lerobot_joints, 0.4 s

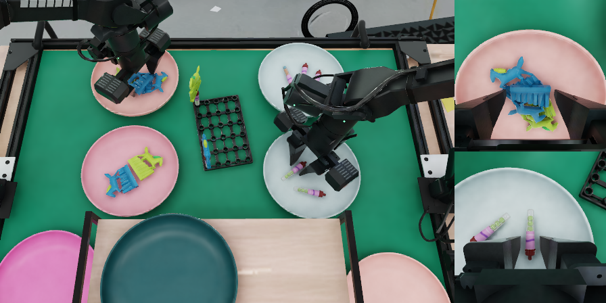R joints -21 94 47 -31 -19 124, 54 -165 19, -23 31 -92, 80 60 0, 24. L joints 43 118 85 -55 0 -105, 259 173 27, 1 -2 -100, -84 55 -2, 67. Camera -220 -14 749, 39 -1 -92, -1 -100 0
{"right_j1.pos": -21.2, "right_j2.pos": 94.2, "right_j3.pos": 46.6, "right_j4.pos": -30.7, "right_j5.pos": -19.2, "right_j6.pos": 124.0, "right_grip.pos": 30, "left_j1.pos": 42.6, "left_j2.pos": 117.8, "left_j3.pos": 84.6, "left_j4.pos": -55.0, "left_j5.pos": 0.0, "left_j6.pos": -104.9, "left_grip.pos": 84}

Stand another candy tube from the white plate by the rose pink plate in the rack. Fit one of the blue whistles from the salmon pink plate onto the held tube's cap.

{"right_j1.pos": -21.4, "right_j2.pos": 94.1, "right_j3.pos": 46.5, "right_j4.pos": -30.3, "right_j5.pos": -19.4, "right_j6.pos": 123.9, "right_grip.pos": 0, "left_j1.pos": 42.6, "left_j2.pos": 117.8, "left_j3.pos": 84.6, "left_j4.pos": -55.0, "left_j5.pos": 0.0, "left_j6.pos": -104.9, "left_grip.pos": 19}
